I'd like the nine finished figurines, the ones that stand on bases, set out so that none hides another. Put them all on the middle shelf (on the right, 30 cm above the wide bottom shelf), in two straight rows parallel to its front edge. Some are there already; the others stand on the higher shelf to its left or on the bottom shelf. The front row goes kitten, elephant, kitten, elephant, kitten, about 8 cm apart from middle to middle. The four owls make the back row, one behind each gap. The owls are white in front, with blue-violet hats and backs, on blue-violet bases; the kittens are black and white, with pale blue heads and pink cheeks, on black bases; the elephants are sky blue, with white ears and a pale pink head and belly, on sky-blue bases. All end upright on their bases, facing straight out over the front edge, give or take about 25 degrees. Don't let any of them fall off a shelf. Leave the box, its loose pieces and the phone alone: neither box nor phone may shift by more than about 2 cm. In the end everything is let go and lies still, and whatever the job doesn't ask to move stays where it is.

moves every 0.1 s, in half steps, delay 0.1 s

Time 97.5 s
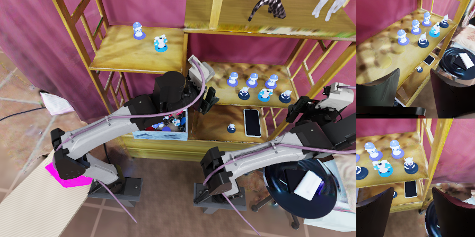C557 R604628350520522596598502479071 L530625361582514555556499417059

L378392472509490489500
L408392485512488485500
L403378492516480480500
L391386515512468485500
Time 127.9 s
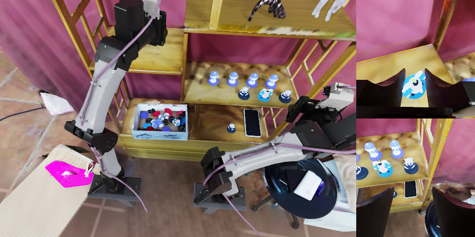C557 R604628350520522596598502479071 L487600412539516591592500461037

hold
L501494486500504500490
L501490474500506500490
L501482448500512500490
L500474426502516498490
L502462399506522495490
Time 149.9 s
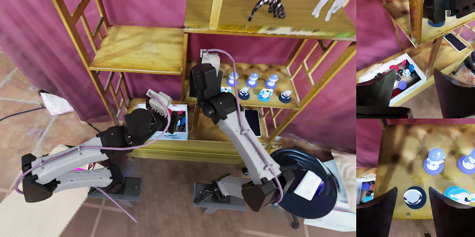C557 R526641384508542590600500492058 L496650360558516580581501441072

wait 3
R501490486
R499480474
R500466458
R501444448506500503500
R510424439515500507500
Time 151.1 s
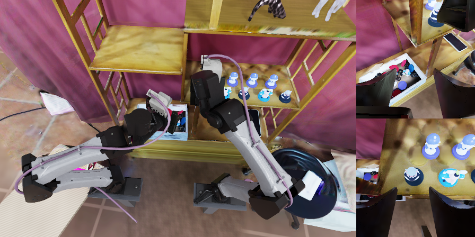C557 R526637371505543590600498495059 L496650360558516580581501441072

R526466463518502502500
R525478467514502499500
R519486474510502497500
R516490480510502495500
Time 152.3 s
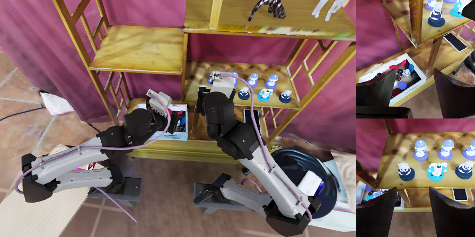C557 R530632363507523597600502493059 L496650360558516580581501441072

R510494495
R506494495
R504496496
hold
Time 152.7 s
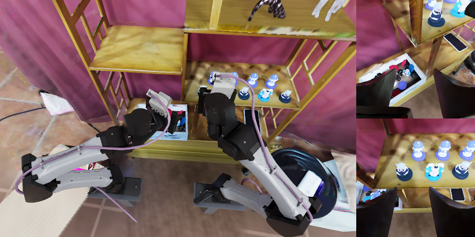C557 R531632363508521597600500492059 L496650360558516580581501441072

hold
hold
hold
hold
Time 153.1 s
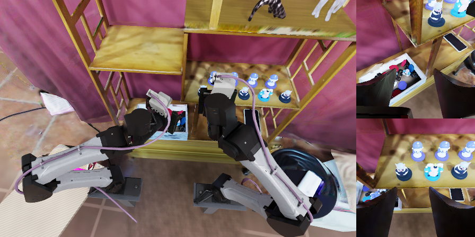C557 R532632362508521597600499492059 L496650360558516580581501441072

hold
hold
hold
hold
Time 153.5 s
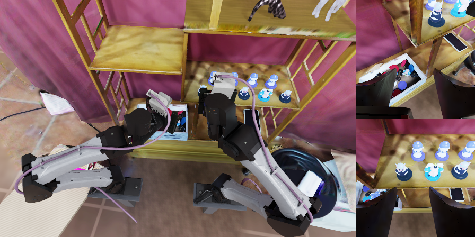C557 R532632362508521597600499492059 L496650360558516580581501441072

hold
hold
hold
hold
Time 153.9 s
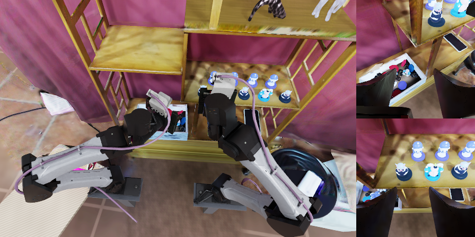C557 R532632362508521597600499492059 L496650360558516580581501441072

hold
hold
hold
hold
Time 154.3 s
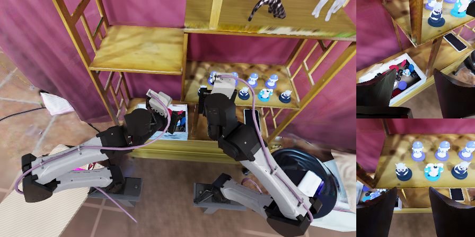C557 R532632362508521597600499492059 L496650360558516580581501441072

done
